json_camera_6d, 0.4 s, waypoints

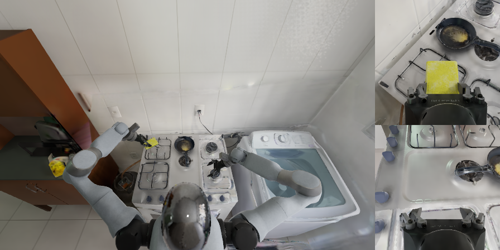R 148 339 1130, -59 50 63, 8 -74 66, 82. L -297 144 1202, 43 37 82, 57 59 -57, 65. Camera 1136, 0 -70 -72
{"right": {"position": [0.148, 0.339, 1.130], "rotation": [-0.807, -0.437, -0.397, 0.077, -0.745, 0.663], "gripper": 0.082}, "left": {"position": [-0.297, 0.144, 1.202], "rotation": [0.694, -0.718, -0.043, 0.574, 0.589, -0.569], "gripper": 0.065}}

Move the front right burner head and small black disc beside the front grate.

{"right": {"position": [0.261, 0.343, 1.144], "rotation": [-0.813, -0.477, -0.334, 0.136, -0.713, 0.688], "gripper": 0.102}, "left": {"position": [-0.296, 0.144, 1.202], "rotation": [0.694, -0.719, -0.043, 0.574, 0.589, -0.569], "gripper": 0.060}}
